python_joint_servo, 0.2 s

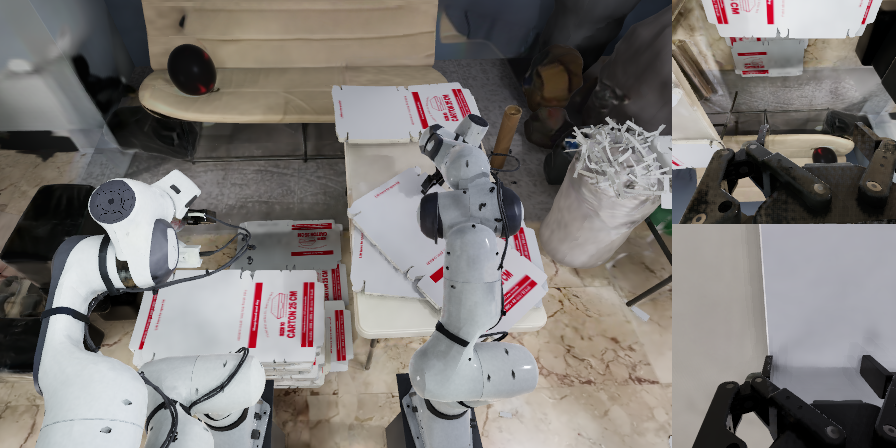R joints 0 51 -17 -77 31 123 -66, 721 -388 44, 2 21 -98, -57 80 16, 88. L joints 1 -64 9 -160 7 127 2, 354 337 406, 50 3 -86, -1 100 2, 88. Camera -181 16 1152, 56 -3 -82, -4 -100 1
right.servo_j([0.000, 0.897, -0.298, -1.350, 0.536, 2.144, -1.144])
right.gripper.move(0.088)
left.servo_j([0.012, -1.108, 0.160, -2.785, 0.122, 2.215, 0.043])
left.gripper.move(0.088)

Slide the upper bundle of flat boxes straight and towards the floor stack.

right.servo_j([0.019, 0.876, -0.291, -1.391, 0.535, 2.154, -1.147])
